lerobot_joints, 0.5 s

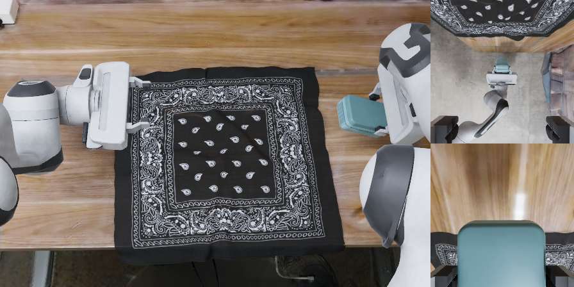R joints -3 23 -18 -115 39 122 90, 555 -384 169, 2 45 -89, -100 1 -2, 73. L joints 31 32 -23 -116 -74 94 9, 554 133 232, 0 -100 0, 100 0 0, 78. Camera 17 -3 1134, 44 -1 -90, -3 -100 0
{"right_j1.pos": -2.8, "right_j2.pos": 23.0, "right_j3.pos": -18.2, "right_j4.pos": -115.1, "right_j5.pos": 38.7, "right_j6.pos": 121.5, "right_j7.pos": 89.6, "right_grip.pos": 94, "left_j1.pos": 30.9, "left_j2.pos": 32.0, "left_j3.pos": -22.8, "left_j4.pos": -116.3, "left_j5.pos": -74.1, "left_j6.pos": 93.5, "left_j7.pos": 9.4, "left_grip.pos": 99}

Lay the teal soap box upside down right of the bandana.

{"right_j1.pos": 1.8, "right_j2.pos": 28.9, "right_j3.pos": -23.0, "right_j4.pos": -115.4, "right_j5.pos": 27.0, "right_j6.pos": 136.0, "right_j7.pos": 95.2, "right_grip.pos": 81, "left_j1.pos": 30.8, "left_j2.pos": 32.3, "left_j3.pos": -22.8, "left_j4.pos": -116.1, "left_j5.pos": -74.1, "left_j6.pos": 93.6, "left_j7.pos": 9.4, "left_grip.pos": 100}
